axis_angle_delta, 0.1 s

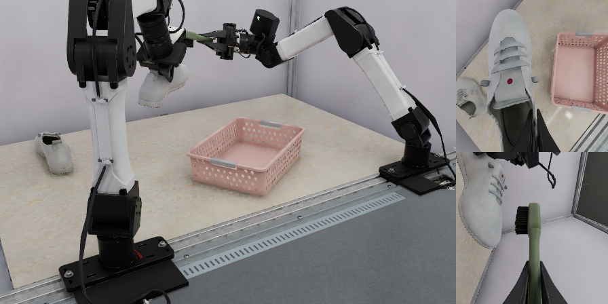R 481 -31 308, 13 97 18, 14 -20 97, 14. L 315 145 258, 41 -36 -84, -75 -66 -8, 6. Camera -721 591 555, 79 -46 -40, -51 -86 0

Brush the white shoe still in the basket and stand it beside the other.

right position: -1.8 2.5 -2.0; rotation: -0.84 -0.10 -0.53 8.6; gripper: 0.0
left position: -0.2 0.2 -0.2; rotation: 0.34 0.94 0.03 0.9; gripper: 0.0
